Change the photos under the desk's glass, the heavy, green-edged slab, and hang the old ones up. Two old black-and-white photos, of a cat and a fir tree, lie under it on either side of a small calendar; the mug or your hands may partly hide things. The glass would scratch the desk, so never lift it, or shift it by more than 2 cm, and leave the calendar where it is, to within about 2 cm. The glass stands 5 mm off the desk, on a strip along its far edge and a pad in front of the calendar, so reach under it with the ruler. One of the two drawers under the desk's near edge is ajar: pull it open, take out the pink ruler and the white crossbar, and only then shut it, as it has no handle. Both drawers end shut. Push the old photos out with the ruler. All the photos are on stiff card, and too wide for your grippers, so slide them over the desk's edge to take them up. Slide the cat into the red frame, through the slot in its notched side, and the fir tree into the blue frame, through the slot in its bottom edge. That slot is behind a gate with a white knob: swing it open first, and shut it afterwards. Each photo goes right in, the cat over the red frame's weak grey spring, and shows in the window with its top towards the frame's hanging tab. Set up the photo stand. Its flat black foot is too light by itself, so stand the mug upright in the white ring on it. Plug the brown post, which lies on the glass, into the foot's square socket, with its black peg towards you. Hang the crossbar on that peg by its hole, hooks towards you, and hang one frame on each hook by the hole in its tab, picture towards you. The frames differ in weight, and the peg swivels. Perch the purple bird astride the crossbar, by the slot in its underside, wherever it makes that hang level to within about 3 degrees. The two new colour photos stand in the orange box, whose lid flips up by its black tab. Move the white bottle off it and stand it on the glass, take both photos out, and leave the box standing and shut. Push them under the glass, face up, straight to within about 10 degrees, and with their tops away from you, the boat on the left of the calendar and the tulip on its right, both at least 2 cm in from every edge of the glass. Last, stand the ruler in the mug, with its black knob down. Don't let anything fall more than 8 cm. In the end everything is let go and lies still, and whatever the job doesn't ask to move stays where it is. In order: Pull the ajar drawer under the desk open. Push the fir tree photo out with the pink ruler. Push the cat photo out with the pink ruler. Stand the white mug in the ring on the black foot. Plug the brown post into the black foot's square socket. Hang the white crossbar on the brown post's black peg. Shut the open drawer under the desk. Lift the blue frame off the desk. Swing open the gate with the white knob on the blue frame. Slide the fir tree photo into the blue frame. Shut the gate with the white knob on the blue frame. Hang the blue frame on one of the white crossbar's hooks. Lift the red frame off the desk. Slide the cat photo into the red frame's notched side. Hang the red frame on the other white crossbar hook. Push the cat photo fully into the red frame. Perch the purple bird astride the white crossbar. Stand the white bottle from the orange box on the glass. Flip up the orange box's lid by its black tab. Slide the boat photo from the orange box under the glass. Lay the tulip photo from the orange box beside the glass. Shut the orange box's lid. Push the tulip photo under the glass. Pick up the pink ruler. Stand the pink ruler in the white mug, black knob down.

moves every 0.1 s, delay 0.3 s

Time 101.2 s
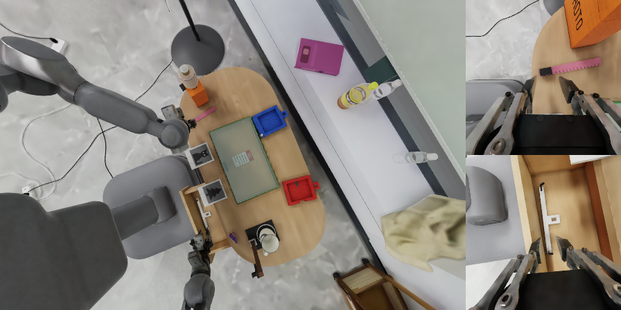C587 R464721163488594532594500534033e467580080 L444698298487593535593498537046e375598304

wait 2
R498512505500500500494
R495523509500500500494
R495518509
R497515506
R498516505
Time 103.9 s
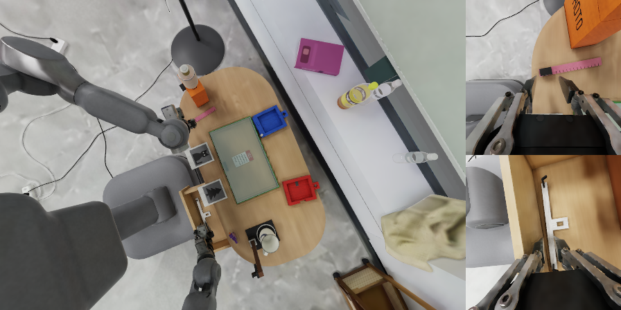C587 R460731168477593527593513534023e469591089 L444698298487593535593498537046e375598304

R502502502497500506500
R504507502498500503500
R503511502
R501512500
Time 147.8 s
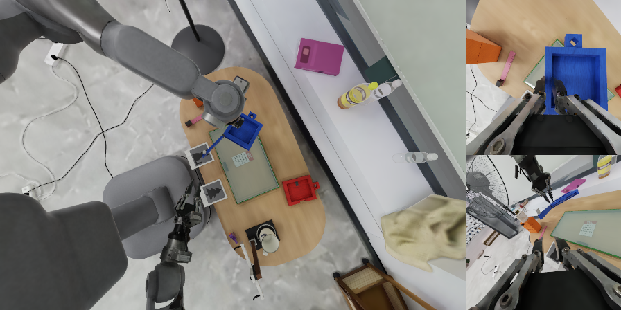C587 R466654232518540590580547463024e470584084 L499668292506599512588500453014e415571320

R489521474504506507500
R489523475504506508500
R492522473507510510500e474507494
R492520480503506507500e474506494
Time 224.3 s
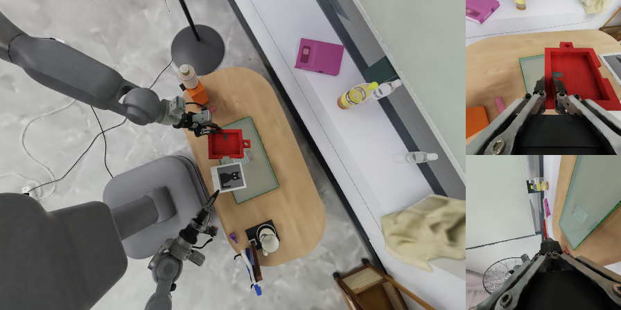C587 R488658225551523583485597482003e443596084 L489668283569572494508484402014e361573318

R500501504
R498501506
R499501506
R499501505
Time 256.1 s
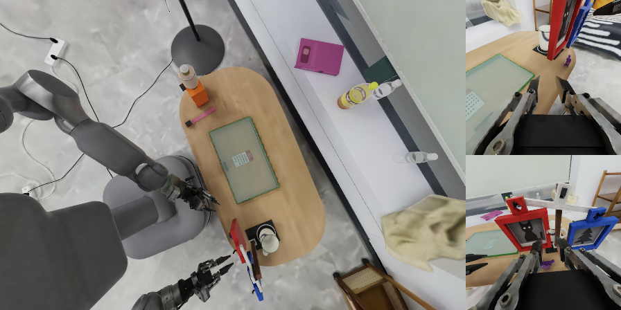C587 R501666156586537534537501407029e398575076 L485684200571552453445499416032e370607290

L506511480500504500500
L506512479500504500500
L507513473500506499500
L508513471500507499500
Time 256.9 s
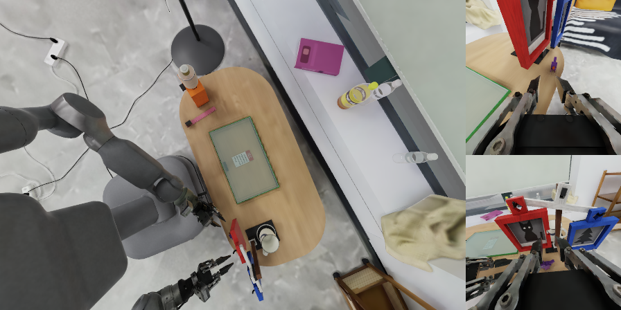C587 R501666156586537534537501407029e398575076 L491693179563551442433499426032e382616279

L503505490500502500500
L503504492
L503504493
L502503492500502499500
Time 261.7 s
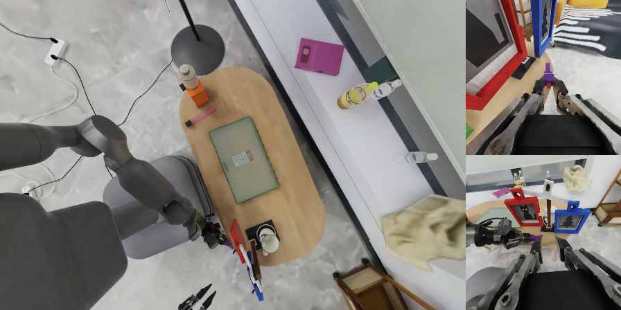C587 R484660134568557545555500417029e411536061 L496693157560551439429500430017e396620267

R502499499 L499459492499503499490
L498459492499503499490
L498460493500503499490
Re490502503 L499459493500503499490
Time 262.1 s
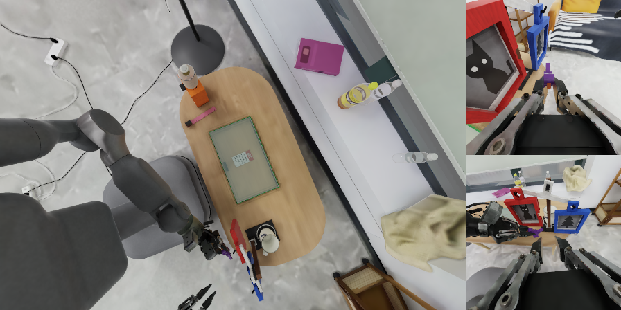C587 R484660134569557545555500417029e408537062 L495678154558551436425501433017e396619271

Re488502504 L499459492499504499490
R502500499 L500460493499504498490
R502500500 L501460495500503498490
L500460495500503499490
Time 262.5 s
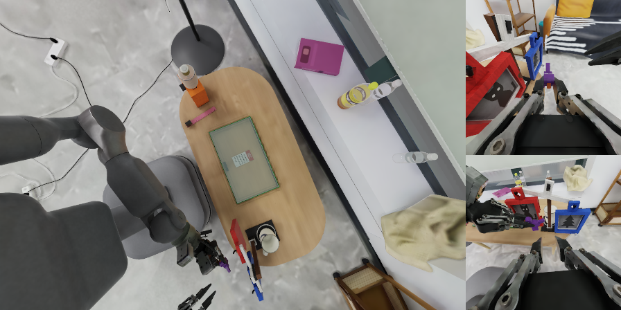C587 R484660134568557545555500417029e406537062 L494664151555551434422501437017e398618273

L500458493499504499490
L510462502499506498490
Re492501503 L520468512500508498490e536482524
Re491501503 L524476518501507498490e537479527
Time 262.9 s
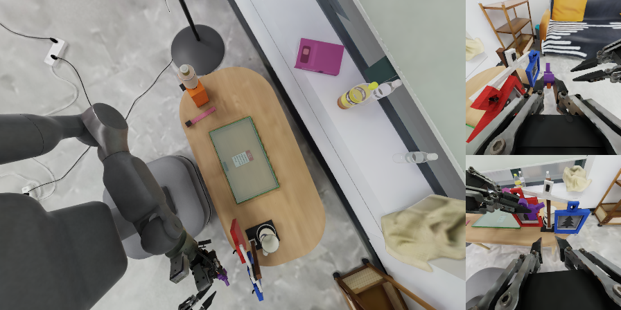C587 R484659134569557545555500417029e404537063 L494650149552551431419502441017e403617275

R501499498 L525490522502507497490
L523502522501506498490
L526509526502504499490
L520506520501503500490e517483516
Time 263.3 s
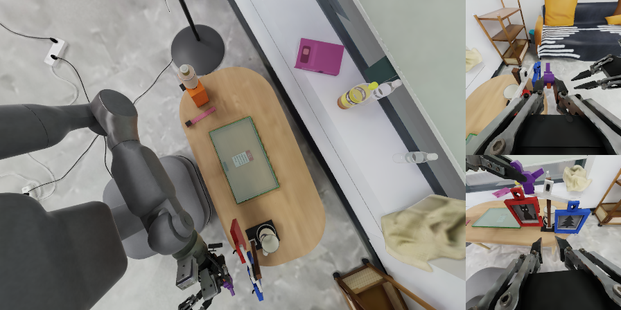C587 R484660134569557545555500417029e403538063 L499638152544550425413503451017e414611282

L517504516501502499490e515484514
L512505513501503499490
Re493501503 L508505510
Re493502503 L508504510501501500490
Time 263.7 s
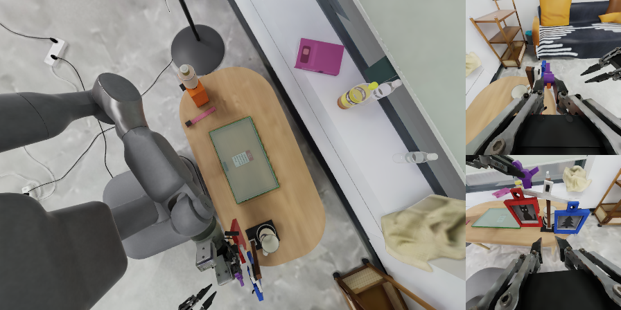C587 R485659134569557545555499417029e402538063 L507639159540550423410504456017e421605288

L507503508
L507502508500501500490
L506502508500502500490e507491507
L508502508e508490507
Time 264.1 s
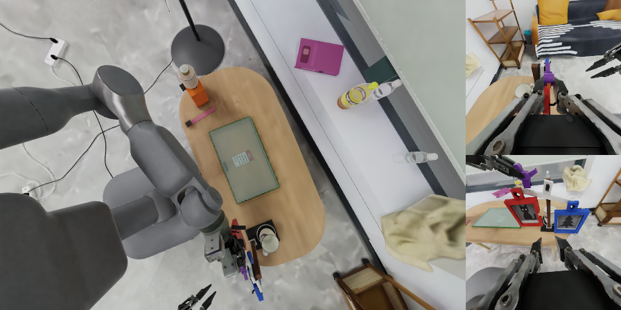C587 R484659134569557545555500416029e401538064 L510641163538550422409505459017e424602291

L506503507
L501503504
L500501502
hold
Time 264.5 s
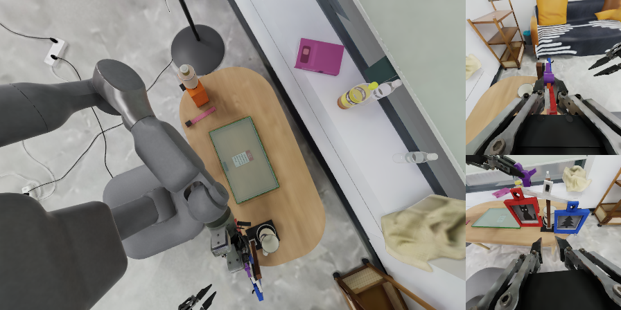C587 R484659134569557545555500417029e401538064 L513641165536550421408505461017e426599292

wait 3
L499502501
L499504501501499500490
L499505500
L497505498502499500490
L498505498
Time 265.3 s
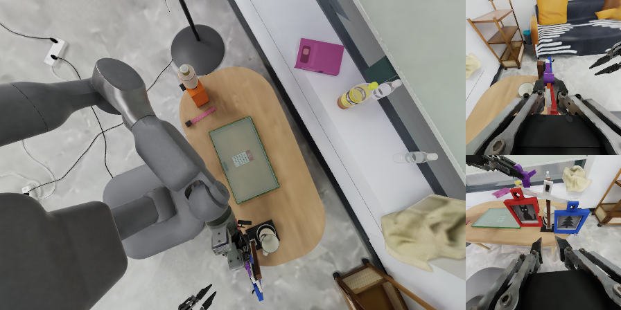C587 R485659134569557545555499417029e401538064 L513642166536550421408505461017e426599293

L497504496
L498506497e503498501
L500509498e504497500
L501510499
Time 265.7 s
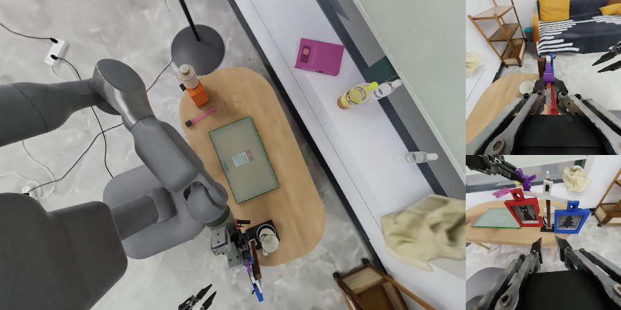C587 R485659134569557545555499417029e401538064 L513644166537552423409506460017e426599293

L501510499
L501509499
L500506499
L500505498
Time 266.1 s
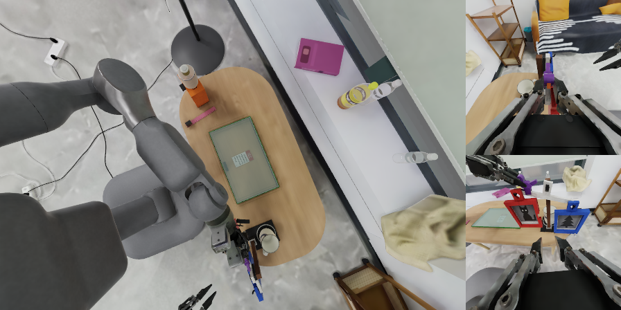C587 R485659134569557545555499417029e401538064 L513647165537552423409506460017e427599293

L500506497
L500508497
L500508498
L499505498
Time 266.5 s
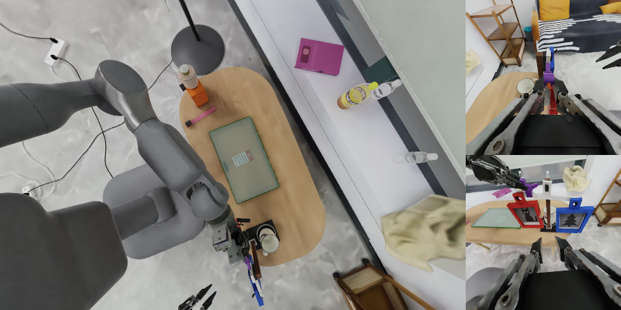C587 R485659134569557545555499417029e401538064 L514649165537552423409506460017e427599292

L499503499
L499501499
L499501499
L499501499
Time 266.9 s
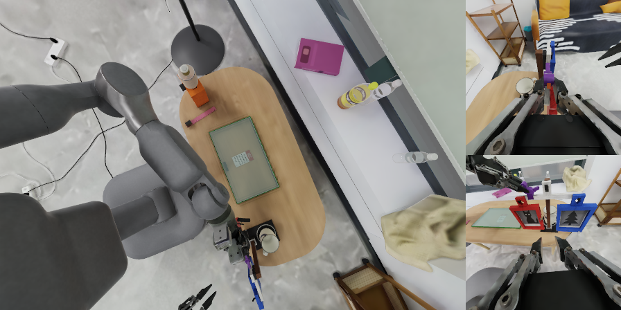C587 R485659134569557545555499417029e401538064 L514651165537552423409506460017e427600291

L499501499
L499501499
hold
hold
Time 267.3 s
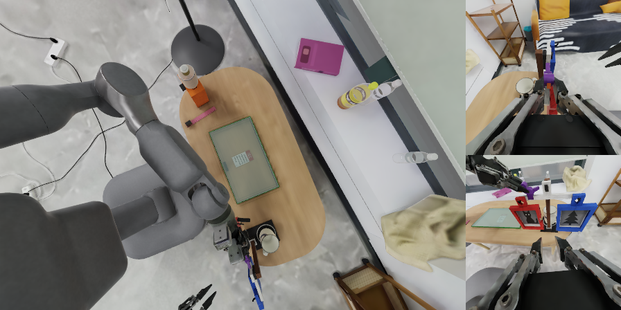C587 R485659134569557545555499417029e401538064 L514651165537552423409506460017e427600291

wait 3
L500500499500500500514
L500500500500500500514
L500500500500500500512
L500500500500500500505
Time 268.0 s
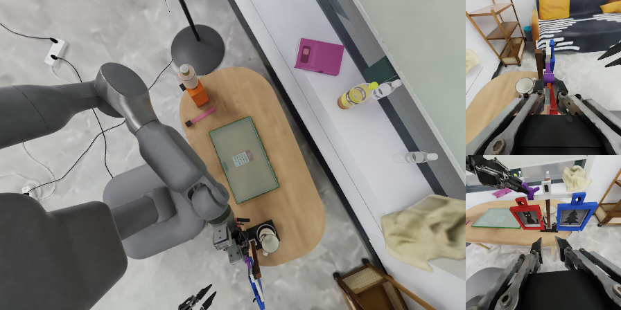C587 R485659134569557545555499417029e401538064 L514651165537552423409506460017e427600291

hold
hold
hold
hold
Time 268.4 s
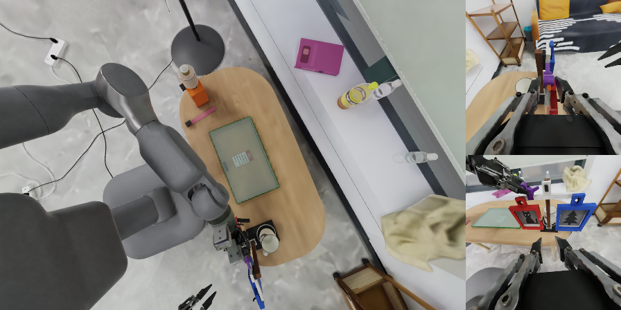C587 R485659134569557545555499417029e401538064 L514651165537552423409506460030e427600291

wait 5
L494492514500500500540
L488483527500500501540
L487483535500496500540
L488485533499493499530
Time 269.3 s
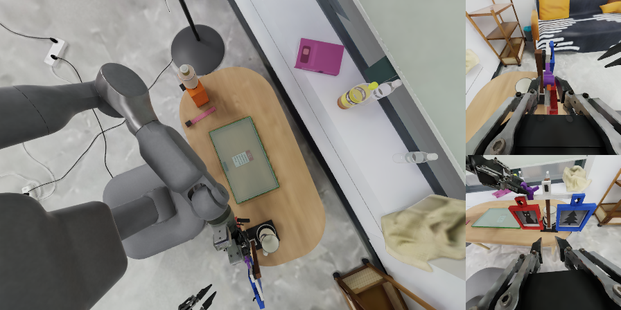C587 R485659134569557545555499417029e401538064 L513651165537552423409506460035e426599292

L483492531499493500519
L489494518499496500509
L490496519499494500500
L489498527499489500500
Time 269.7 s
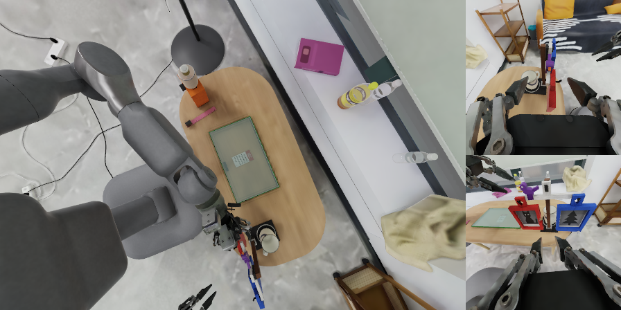C587 R485659134569557545555499417029e401538064 L508647179542552426411506454082e416596301

L485501534499488501500
L489498518499494501500
L490497519499493501500
L489498528499489500500
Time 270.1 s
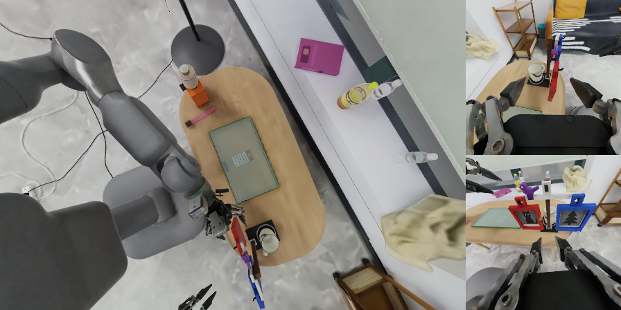C587 R485659134569557545555499417029e401538064 L504647190551552431418505443088e404595307

L484502534500488501500
L490499519499493501500
L491497519499493500500e474496503
L490498528499490500500e467492504
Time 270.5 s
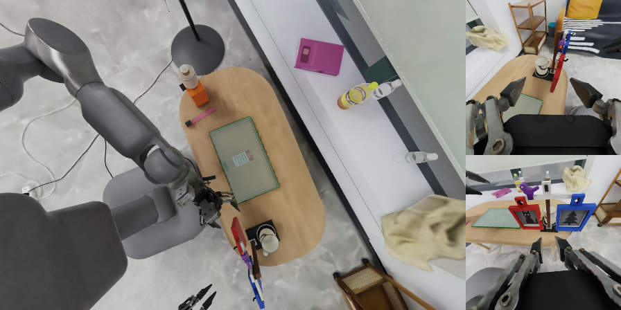C587 R485659134569557545555499417029e401538064 L499648201559552439426504432088e392592311

L485501534500488501500
L490498520500493500500
L490498518499493500500
L490499528499490500500
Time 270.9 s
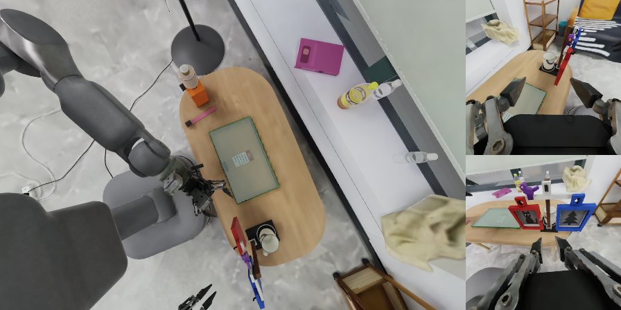C587 R485659134569557545555499417029e401538064 L495648211567552447436503423088e381589313

L485502534500488501500
L490499520500493500500
L490499519499493500500
L490499529499490500500
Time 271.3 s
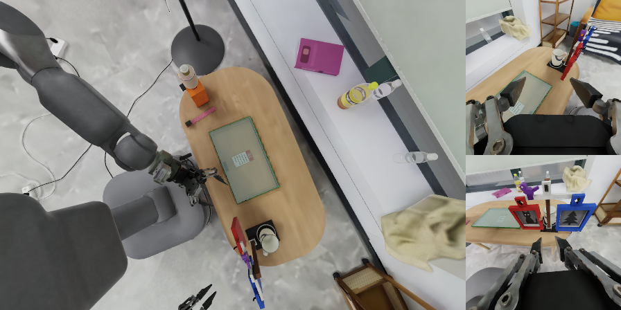C587 R485659134569557545555499417029e401538064 L490649222573552456447503415088e372584315

L485502534500488501500
L491499520500493501500e484490500
L490500519499493501500e485490500
L490499529499490500500
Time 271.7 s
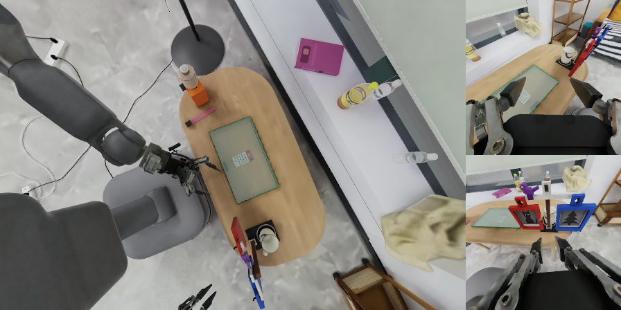C587 R485659134569557545555499417029e401538064 L486649233578552466459502409088e365578316

L485502534500488501500
L491500520500493500500
L490500519499493500500
L489500529499490500500
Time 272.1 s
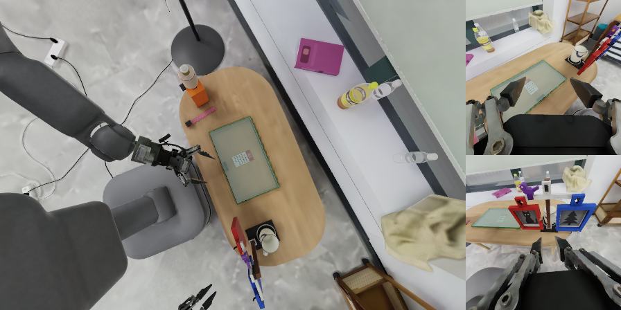C587 R485659134569557545555499417029e401538064 L481650244582553477472501404088e359572317

L486502534500489501500
L491500520500493501500
L491499520500493501500
L490499529500490500500
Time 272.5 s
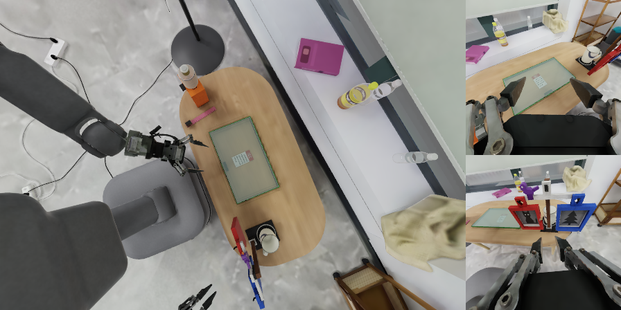C587 R485659134569557545555499417029e401538064 L477651255584553488485500401088e356566318

L487501534500488500500
L491501520500493500500
L490501521500493501500
L489501531500489501500
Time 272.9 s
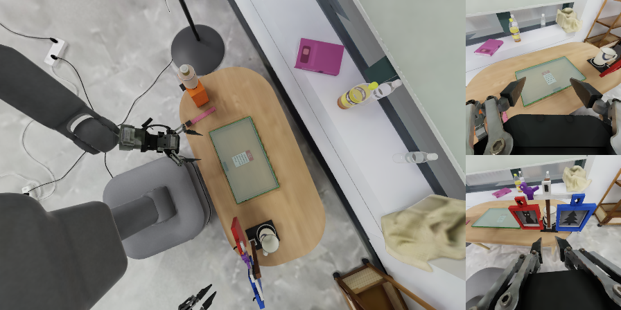C587 R485659134569557545555499417029e401538064 L472651265584554499499500400088e354561319

L487501535500488501500e493488500
L492500520500493500500
L491500522500493500500
L488501530500490500500
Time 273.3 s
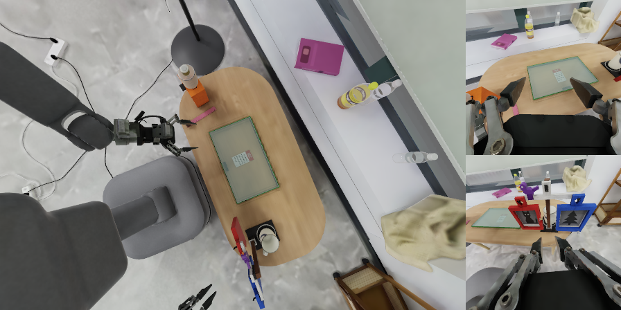C587 R485659134569557545555499417029e401538064 L467652276583555510513500401088e353557320

L486502536500488501500
L492502522500493501500
L493500523501493500500
L489501531500489500500
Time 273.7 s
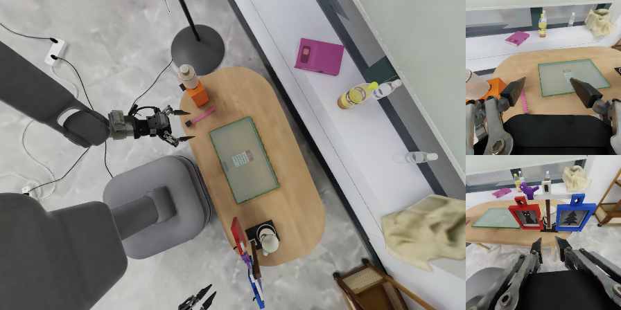C587 R485659134569557545555499417029e401538064 L463652287581555521526499403088e351554320

L486502536500488501500
L492500522500493500500
L492500522501493500500
L488501530500490501500
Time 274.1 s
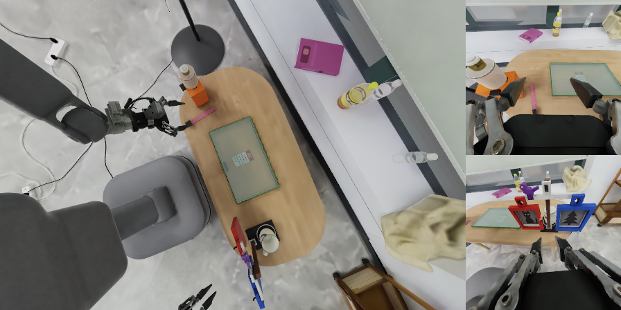C587 R485659134569557545555499417029e401538064 L458653297577556532539499408088e351551321

L487501536500488501500
L493499524501493500500
L493500523501493500500
L489501529500490500500
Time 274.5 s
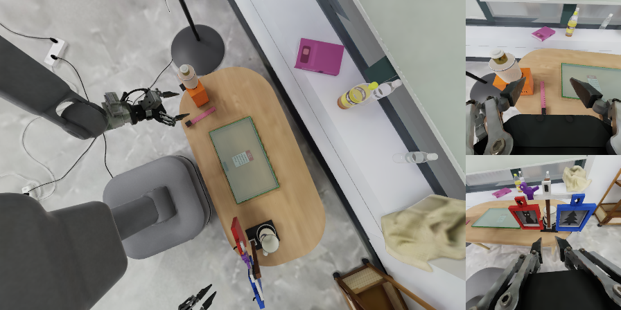C587 R485659134569557545555499417029e401538064 L453654308571557541551499414088e351548321

L489500530500490500500
L492499524501493500500
L495498520501494500500
L495499517500495500500
